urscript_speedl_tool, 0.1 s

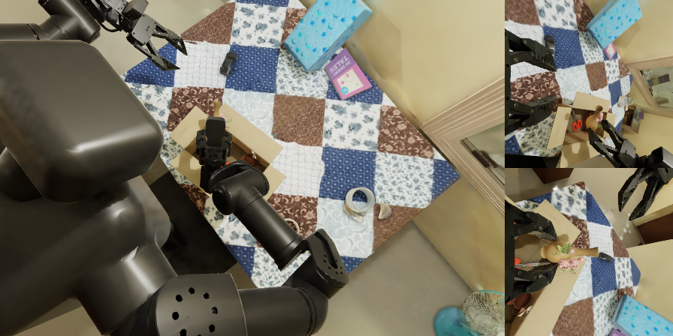R -120 908 294, -8 73 68, 99 15 -5, 46. L -222 852 509, 69 67 -28, -38 0 -92, 51. Camera 1087, 0 98 19, 100 0 0

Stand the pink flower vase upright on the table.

speedl(in_tool([0.077, 0.091, 0.023, -0.10, 0.86, -0.78]), a=5) # right
rq_move(254) # right
speedl(in_tool([0.142, 0.077, 0.068, -0.13, 0.43, 0.16]), a=5) # left
rq_move(120) # left
